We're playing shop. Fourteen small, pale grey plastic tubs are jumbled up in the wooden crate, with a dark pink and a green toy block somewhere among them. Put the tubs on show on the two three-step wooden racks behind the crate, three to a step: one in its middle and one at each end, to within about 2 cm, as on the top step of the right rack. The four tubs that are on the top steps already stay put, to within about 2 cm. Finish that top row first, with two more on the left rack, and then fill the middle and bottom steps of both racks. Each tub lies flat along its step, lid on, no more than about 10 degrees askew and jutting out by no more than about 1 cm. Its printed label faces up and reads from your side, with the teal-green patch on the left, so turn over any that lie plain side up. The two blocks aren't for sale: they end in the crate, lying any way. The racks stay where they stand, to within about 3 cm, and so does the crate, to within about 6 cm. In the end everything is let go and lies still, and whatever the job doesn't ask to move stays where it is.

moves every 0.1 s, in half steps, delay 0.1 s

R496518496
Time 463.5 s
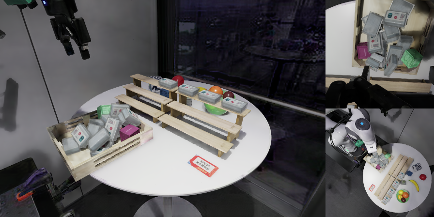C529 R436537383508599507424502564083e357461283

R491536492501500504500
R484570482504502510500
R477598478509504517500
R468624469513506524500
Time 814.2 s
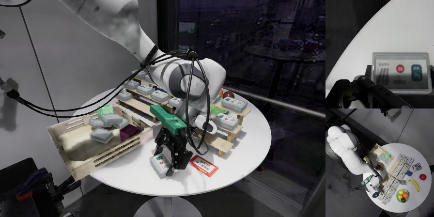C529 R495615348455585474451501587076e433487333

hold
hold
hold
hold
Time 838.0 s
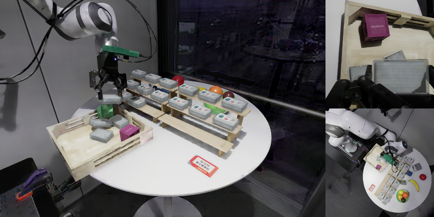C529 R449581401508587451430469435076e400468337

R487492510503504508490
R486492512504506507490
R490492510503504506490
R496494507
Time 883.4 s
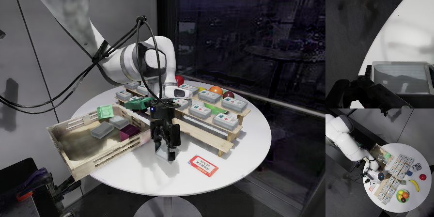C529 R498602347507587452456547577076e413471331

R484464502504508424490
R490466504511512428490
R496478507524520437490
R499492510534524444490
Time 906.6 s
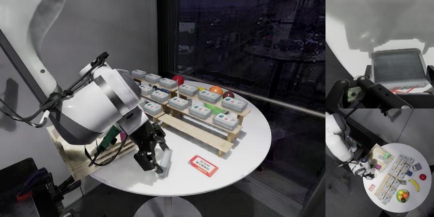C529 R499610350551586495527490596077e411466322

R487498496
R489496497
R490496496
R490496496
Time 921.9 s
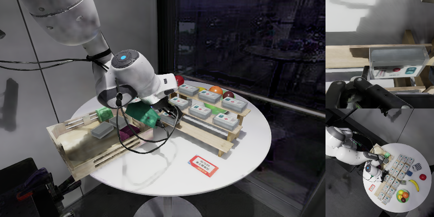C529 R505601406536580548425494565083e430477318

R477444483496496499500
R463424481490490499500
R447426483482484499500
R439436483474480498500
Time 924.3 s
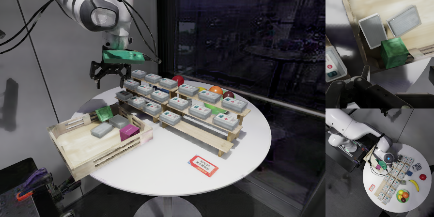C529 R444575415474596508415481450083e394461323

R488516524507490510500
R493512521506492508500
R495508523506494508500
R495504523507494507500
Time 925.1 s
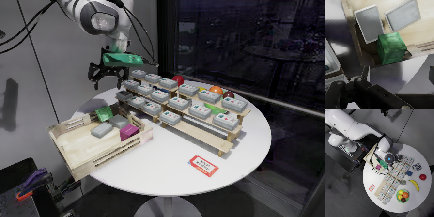C529 R441577416471595509418480447083e395462324

R504500507
hold
R500496497
R499496496
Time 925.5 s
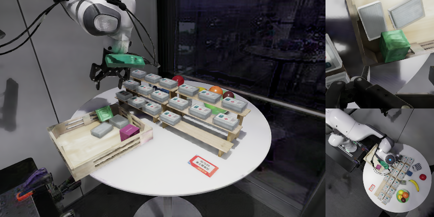C529 R442577418470595509418479446083e396462326

R499496496
R499498496
R499498496
R499498496
R497498497
R497498497
R497498497
R490510499499500496500
R482524499497498492500
R469546501493496479500
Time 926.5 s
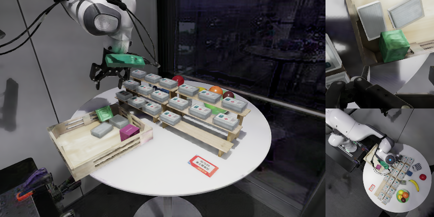C529 R441578418469595509419479446083e396462326

R460566501489494465500
R460578501485494455500
R458580501485492452500
R470578499489494459500
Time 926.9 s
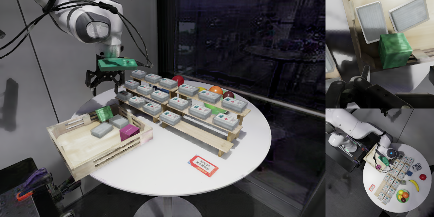C529 R436587419484599502419488443083e394462328

R486580497492496468500
R500572497495498479500
R510566498498500487500
R513556504500500492500
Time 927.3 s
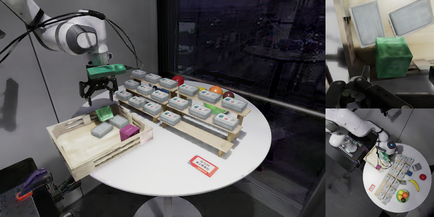C529 R432595418494600499419494441083e393463330

R514548505500500492500
R513542504501500490500
R513538504501500490500
R510528504501500490500
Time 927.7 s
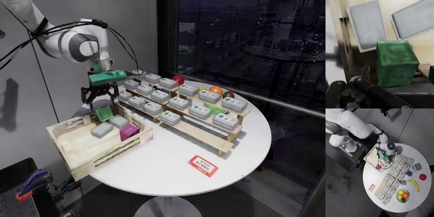C529 R433600418494600499419494441083e395465333

R509522503500500492500
R509516503500500492500
R509514503500502492500
R509512503500502492500
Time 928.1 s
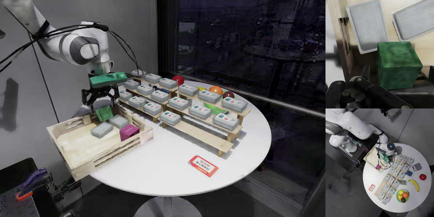C529 R433602418494600499419495441083e396465334

R509512503500502492500
R506512503501500493500
R501510501
R500506500
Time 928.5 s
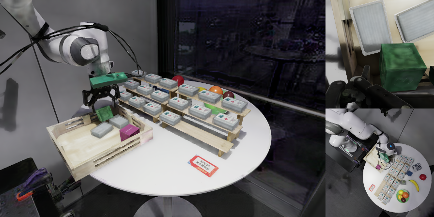C529 R434603419497600499419497441083e396466334

hold
hold
hold
hold
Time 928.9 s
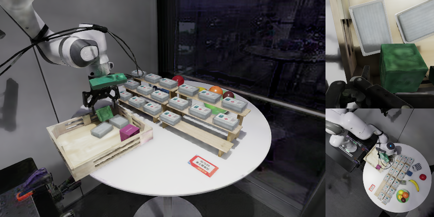C529 R434604419498600499419498442083e396466335

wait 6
R500498500500500500460
R500498500500500500460
R500498500500500500460
R500498500500500500460
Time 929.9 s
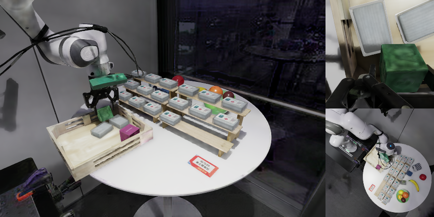C529 R434604419498600499419498442060e396466335

R500498500500500500460
R499498499500500500460
R499498499500500500460
R499498499500500500460
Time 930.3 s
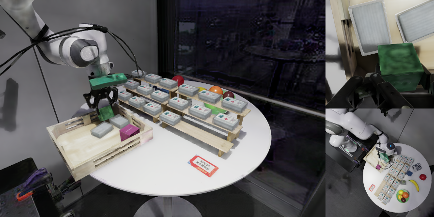C529 R434604419498600499419498442052e396466335

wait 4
R497478494
R496460490
R494444480499496501490
R494436469497492506490
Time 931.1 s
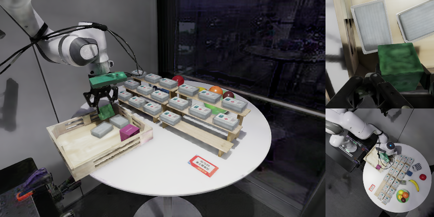C529 R434601419499600500419499441052e394465333

R493450438499482510490
R494466411499472516490
R492486381503460525490
R489496362505452530490
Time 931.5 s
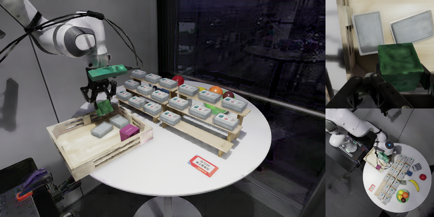C529 R435595412496600499425496434052e392462327

R489500359509446534490
R489498364512444534490
R485496377513446532490
R485494389515450531490
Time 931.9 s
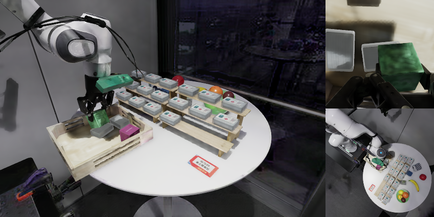C529 R435596389481598497449488415052e389459318

R483494400516454529490
R483494408517458528490
R484494415517464525490
R484494421519470524490
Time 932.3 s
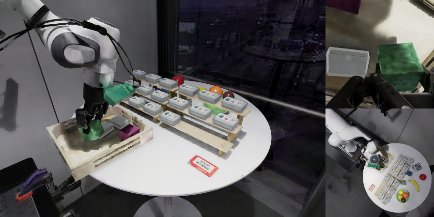C529 R435596375471596496469486406052e388458313

R485502432517476519490
R486510439516480518490
R489524462514486514490
R493536482512492511490
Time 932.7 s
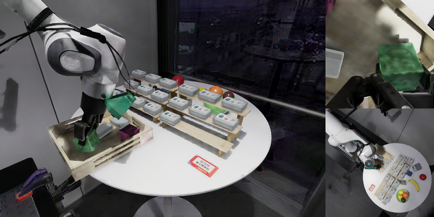C529 R435598363465593495483489402052e388457310

R493540499510496510490
R496546507509500505490
R499548510507500504490
R496546510507500504490
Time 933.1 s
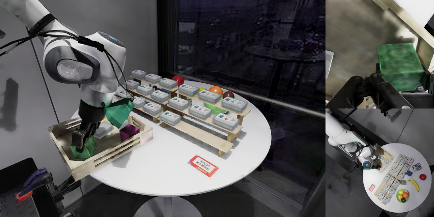C529 R433602360463593496486490402052e390458311

R497534511506500506490
R497524514506500506490
R499518516507500504490
R502514518507500504490
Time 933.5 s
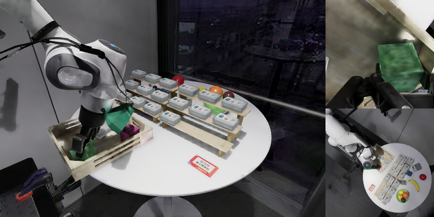C529 R433605360462592496486490402052e392458313

R502514518507500504490
R503512514
R504510510
R506506508
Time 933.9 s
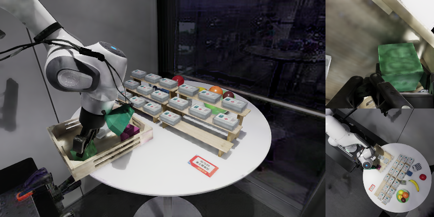C529 R432606361461592499486493401052e393459314

R504502507
R503498506
R501496501
R500496500
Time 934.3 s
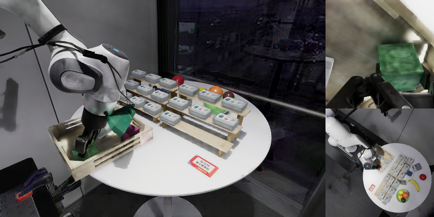C529 R433607362460592499486493401051e394459315

R500496497
R497496497
R497496497
R497496497
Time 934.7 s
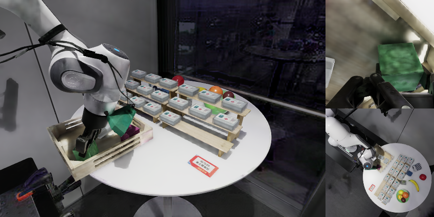C529 R433607362460592499486493401051e394459315

R496496499
R496496499
R496496499
R497496497500500500516
R497496497500500500516
R497496497500500500516
R497496497500500500512
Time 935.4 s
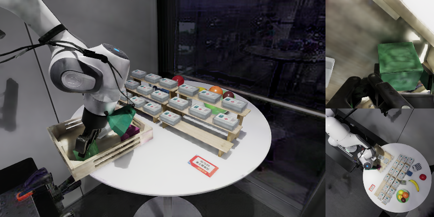C529 R433607362460592499486493401067e394459315

R497496497
R499496499
hold
hold
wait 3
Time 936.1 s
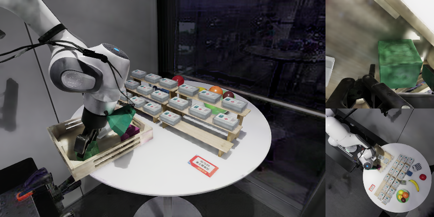C529 R433607362460592499486493401067e394459315

R497480494
R497460492
R507432498500502494500
R520408502500500489500
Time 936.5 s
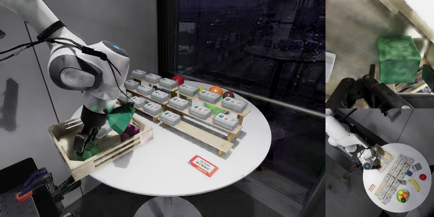C529 R433604362459591500486494401067e392458313

R532418525497500475500
R536434546496498463500
R531460566489492445500
R526482580482484432500
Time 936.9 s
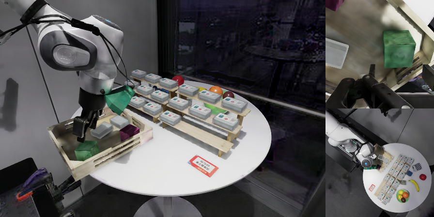C529 R437592366469595500486496401067e384456306

R516498590482472424500
R510504596484460424500
R510504599505442441500
R513502602519426460500
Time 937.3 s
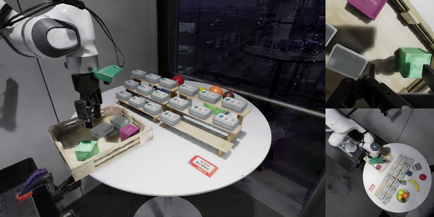C529 R439589378507599489499489401067e379456306

R517502597531414477500
R521502590534404485500
R520504586529402484500
R516506587524406481500
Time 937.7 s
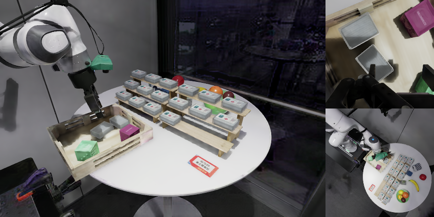C529 R442587393521597514545503411067e379456306

R510514585515422478500
R507522582507438479500
R508538566501460484500
R512548554500474489500
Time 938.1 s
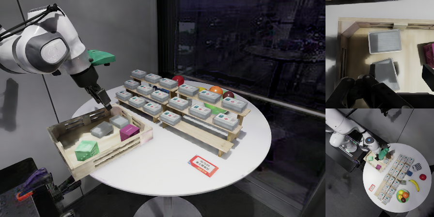C529 R442586401524593527571503429067e382456307

R514544544500484494500
R515536536500490497500
R515528531499494499500
R513520527500494497500
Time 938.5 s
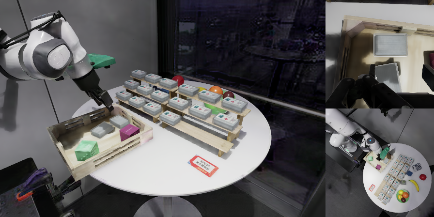C529 R442589404524593529575501434067e384457312

R512516525500494497500
R512518522
R510520518
R507520513
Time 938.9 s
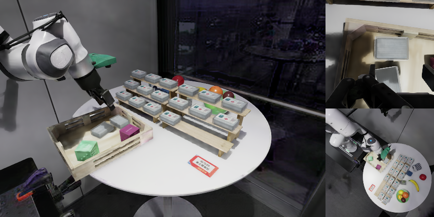C529 R444590406525592530577500436068e386458314

R504516507
R500508503
hold
R497494497
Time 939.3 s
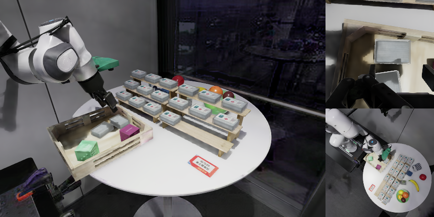C529 R444593408524593529577500436068e388458317

R497490497
R496492496
R497492494
R497492494
R497492494
R497492494
R497492494
R497494494
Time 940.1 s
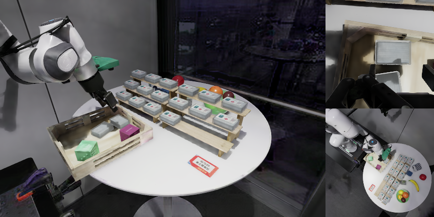C529 R445592408525592529577500436068e388458317

R496498493
R494502492
R494504492
R497502494
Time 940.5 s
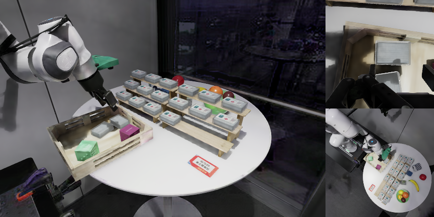C529 R444592408525592530577500436068e387458316

hold
hold
hold
hold
R506518506500500500516
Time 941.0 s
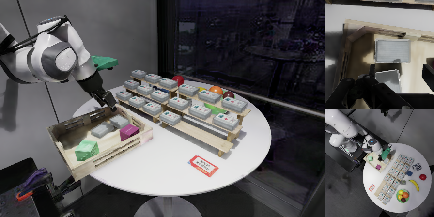C529 R444592407525592529577500436068e387458316

R510536513500500500516
R519564521500502500515
R527590529
R533594538
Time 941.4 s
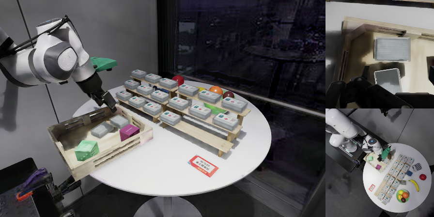C529 R444594406526592528577498436083e388459318

R533590543
R525574546
R518558542
R513542538
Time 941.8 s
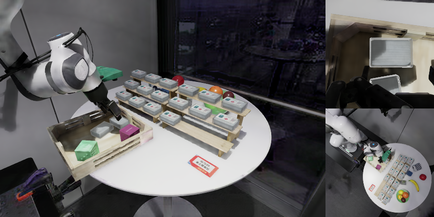C529 R447604408525593528576499435083e395462326

R512532531
R510526527
R510526524
R510526524
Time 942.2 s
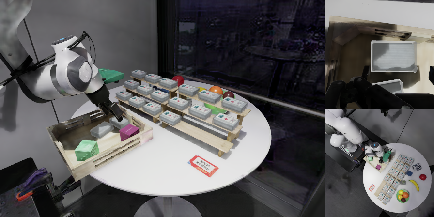C529 R447605409525593528576499435083e396463329

R509528525
R509528525
R509528525
R510528524
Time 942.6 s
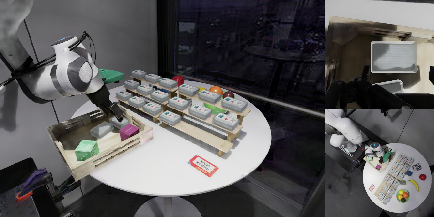C529 R448605410525593528576499435083e396464330

R510528524
R509530520
R504530513
R503524506
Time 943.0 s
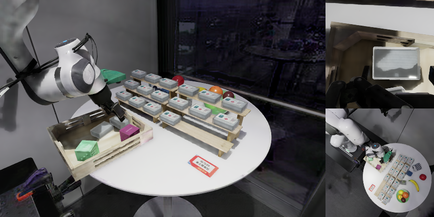C529 R449607412525592529576500435083e397465332

R501516501
R500510497
R500508497
R499508496
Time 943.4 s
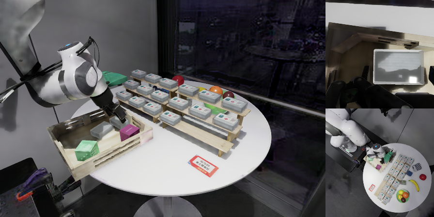C529 R449609413525592529576500435083e398467335

R497508497
R497508497
R499510499
R500512497
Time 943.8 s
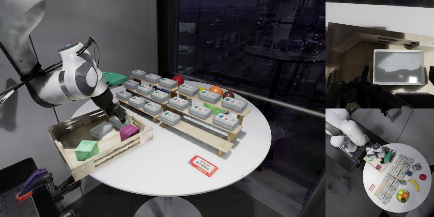C529 R449609414525592529576500435083e398467336

R501514499
R503522500
R504528504
R504532504
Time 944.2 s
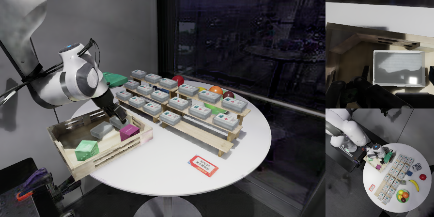C529 R450611414525592529576500435083e399468337

R504534504
R503526503
R501518501
R501510499
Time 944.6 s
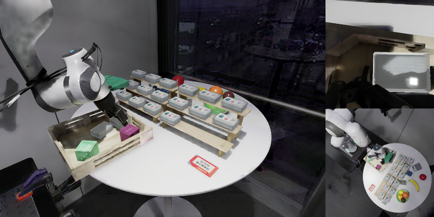C529 R450615415525592529576500435083e399470341

R500504497
R499502496
R497502494
R497502494
R497502494
R497502494
R497502494
R497502494
R497502494
R497500497
R497500497
hold
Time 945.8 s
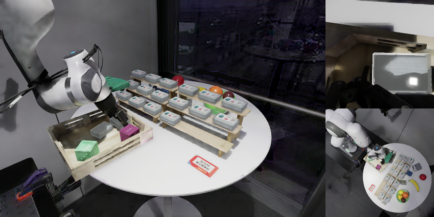C529 R450615414525592529576500435083e400471341

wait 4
R500498500500500500460
R500498500500500500460
R500498500500500500460
R500498500500500500460
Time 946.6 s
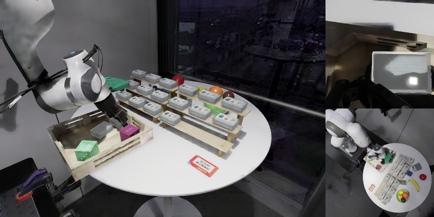C529 R450615415525592529576500435077e400471341

R500498500500500500460
R500498500500500500460
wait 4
R494480489
R488462480
R485424478
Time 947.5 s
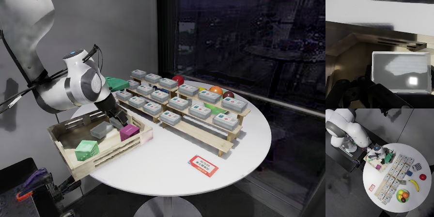C529 R450615414525592529576500435076e399469339

R481388476
R488362478
R497348475
R497356472
